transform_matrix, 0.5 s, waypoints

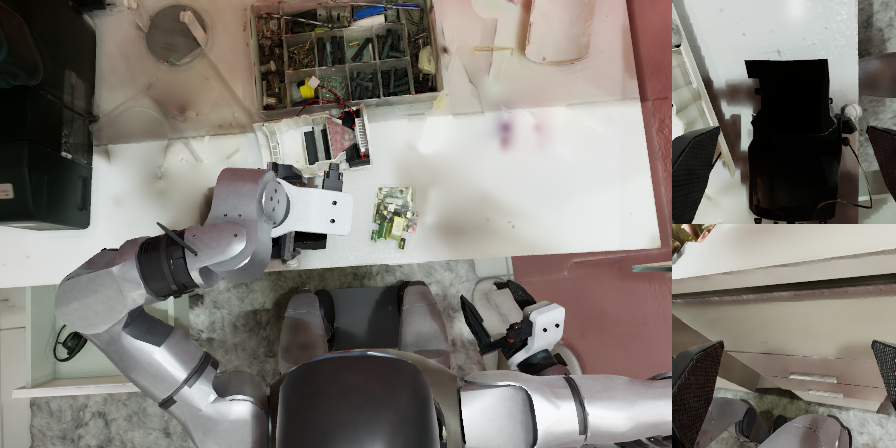R 109 -195 -12, 82 34 -46, 19 -92 -33, 81. L 230 69 97, 1 -16 -99, -99 15 -3, 81. Camera 151 -6 703, 11 5 -99, -6 -100 -5
right matrix: 0.535 0.193 0.822 0.109 -0.187 -0.922 0.338 -0.195 0.824 -0.334 -0.458 -0.012; gripper: 0.081
left matrix: -0.158 -0.987 0.005 0.230 -0.976 0.155 -0.155 0.069 0.152 -0.030 -0.988 0.097; gripper: 0.081

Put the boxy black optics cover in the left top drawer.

right matrix: 0.530 0.191 0.826 0.109 -0.188 -0.924 0.334 -0.195 0.827 -0.332 -0.453 -0.012; gripper: 0.082
left matrix: -0.146 -0.989 -0.001 0.226 -0.982 0.145 -0.117 0.066 0.115 -0.016 -0.993 0.036; gripper: 0.082
